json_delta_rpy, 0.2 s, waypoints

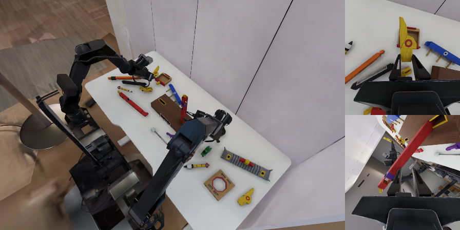R 412 -127 156, 0 94 -35, -73 -24 -63, 30. L 486 266 88, 67 11 -73, 22 -97 6, 29. Camera 30 -471 900, 37 43 -82, 76 -65 0

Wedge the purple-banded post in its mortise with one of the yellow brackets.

{"right": {"position": {"x": -2.2, "y": -3.9, "z": 4.0}, "rotation": {"roll": 0.6, "pitch": -5.0, "yaw": 1.5}, "grip": 0.29}, "left": {"position": {"x": -17.1, "y": -37.4, "z": 9.4}, "rotation": {"roll": 0.0, "pitch": -3.2, "yaw": -2.0}, "grip": 0.00}}
